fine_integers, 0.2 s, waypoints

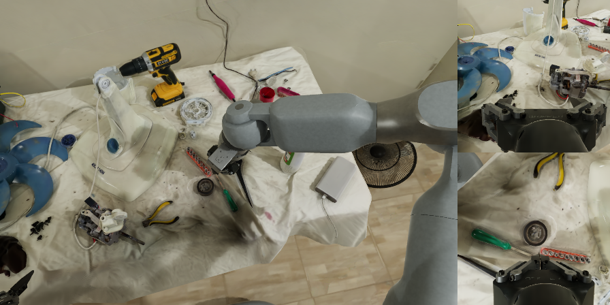R 490 -2 58, 16 25 -96, 73 62 29, 2. L 299 475 165, 75 -28 -60, -36 -93 -1, 102. Camera 95 33 846, 50 -10 -86, -19 -98 0
49017,-199,5781,12633,27878,4574,201,29863,47486,16491,26279,-4937,13240,10180

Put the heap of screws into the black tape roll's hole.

47568,1783,5189,13359,27457,5093,0,29863,47486,16491,26279,-4937,13240,10180
